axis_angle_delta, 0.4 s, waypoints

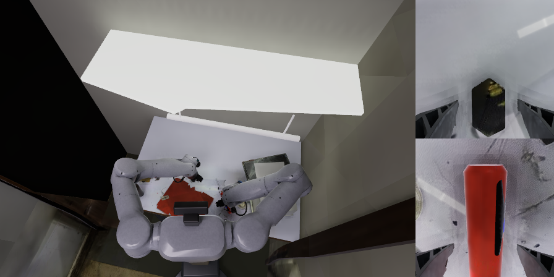R 237 -166 19, 14 5 -99, -35 94 0, 55. L 386 20 13, 13 -10 -99, -59 -81 0, 52. Camera -126 -44 1390, 49 -2 -87, -2 -100 1

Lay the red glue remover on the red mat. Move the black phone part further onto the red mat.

right position: 0.1 0.0 0.1; rotation: 0.99 0.12 0.10 0.5; gripper: 0.0
left rotation: -0.05 -0.04 -1.00 0.4; gripper: 0.0
